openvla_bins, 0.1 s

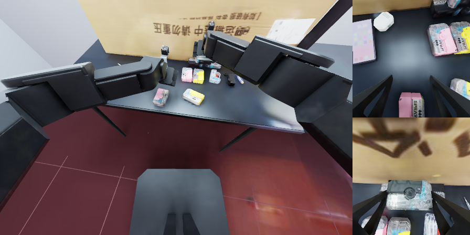R 158 -346 614, 7 -21 98, 99 10 -5, 89. L -50 -185 541, 15 -8 99, 96 23 -13, 79. Base. Camera 426, 1 -50 -87

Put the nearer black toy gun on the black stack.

126 129 128 127 126 128 255 128 128 128 128 128 128 204 128 128 128
